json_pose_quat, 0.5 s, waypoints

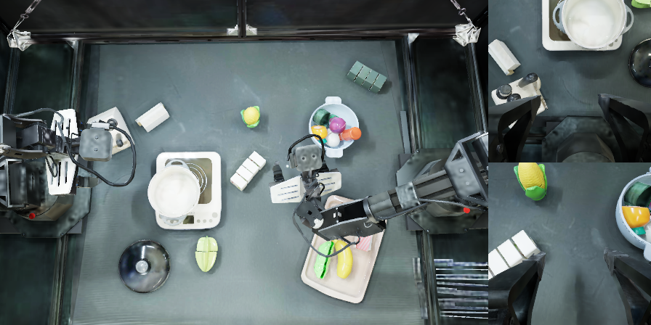R 60 -112 83, 73 18 -66, 21 -98 -3, 60. L 34 286 209, 2 -35 -94, -100 -1 -1, 61. Camera -155 -1 994, 23 0 -97, -1 -100 0
{"right": {"position": [0.060, -0.112, 0.083], "rotation": [0.057, -0.906, -0.089, -0.411], "gripper": 0.060}, "left": {"position": [0.034, 0.286, 0.209], "rotation": [0.122, 0.700, -0.691, 0.131], "gripper": 0.061}}

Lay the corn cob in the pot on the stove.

{"right": {"position": [0.126, -0.040, 0.091], "rotation": [0.093, -0.841, -0.159, -0.509], "gripper": 0.061}, "left": {"position": [0.033, 0.286, 0.209], "rotation": [0.121, 0.699, -0.692, 0.131]}}
